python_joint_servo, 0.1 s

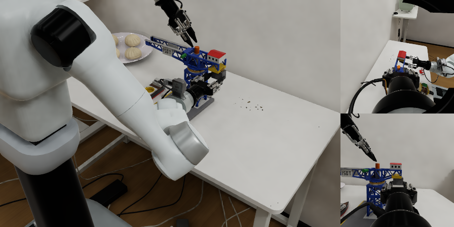R joints -44 50 -26 87 37 20 43, 613 -213 164, 100 -1 -2, -1 -100 3, 46. L joints -25 -69 65 -69 -64 36 33, 612 -100 264, 16 -59 -79, -97 -25 0, 37. Camera -436 -816 919, 62 49 -61, 62 -79 0
right.servo_j([-0.766, 0.873, -0.454, 1.526, 0.654, 0.357, 0.744])
right.gripper.move(0.046)
left.servo_j([-0.444, -1.213, 1.138, -1.203, -1.118, 0.629, 0.572])
left.gripper.move(0.037)

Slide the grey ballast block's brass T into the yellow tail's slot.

right.gripper.move(0.042)
left.servo_j([-0.446, -1.243, 1.187, -1.171, -1.156, 0.594, 0.551])
left.gripper.move(0.036)
